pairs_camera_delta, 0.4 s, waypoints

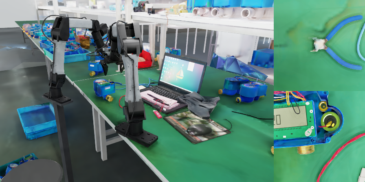R -135 -111 1240, -16 80 58, 85 -19 49, 97. L -221 -238 1535, 29 81 51, 49 33 -81, 98. Camera 544, 0 -93 -37

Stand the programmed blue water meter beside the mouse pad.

R: position x=-52 y=-15 z=+32 rotation rx=+1.3 ry=-6.6 rz=-2.0 grip=+1 | L: position x=-74 y=-36 z=+102 rotation rx=+3.6 ry=-26.7 rz=-15.2 grip=+1
